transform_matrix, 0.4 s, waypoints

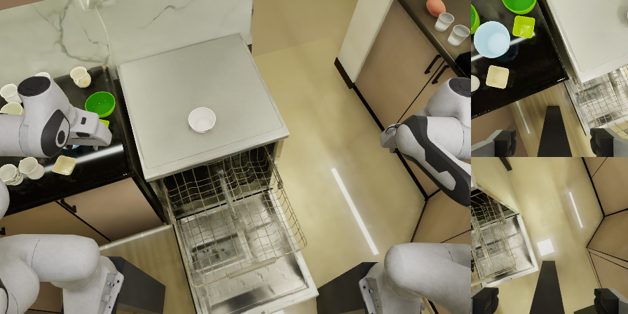R 332 -479 306, -1 0 -100, 1 -100 0, 78. L 327 474 300, 0 3 -100, -1 -100 -3, 61. Camera -155 1 1207, 45 2 -89, 3 -100 -1
right matrix: 1.000 0.007 -0.015 0.332 0.007 -1.000 0.001 -0.479 -0.015 -0.001 -1.000 0.306; gripper: 0.078
left matrix: 1.000 -0.008 -0.001 0.327 -0.008 -1.000 0.026 0.474 -0.001 -0.026 -1.000 0.300; gripper: 0.061

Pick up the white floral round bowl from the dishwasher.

left matrix: 0.997 -0.072 -0.024 0.442 -0.073 -0.995 -0.070 0.369 -0.019 0.071 -0.997 0.223; gripper: 0.039
